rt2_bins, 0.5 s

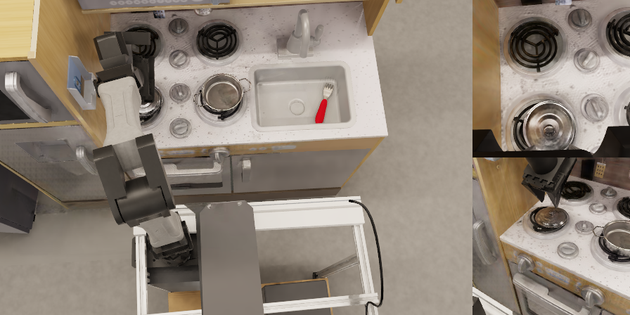R 352 71 84, 50 -4 -86, -8 -100 0, 41. Camera -141 -126 1128, 30 -2 -95, -6 -100 0

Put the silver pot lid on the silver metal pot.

0 128 128 128 127 128 129 107
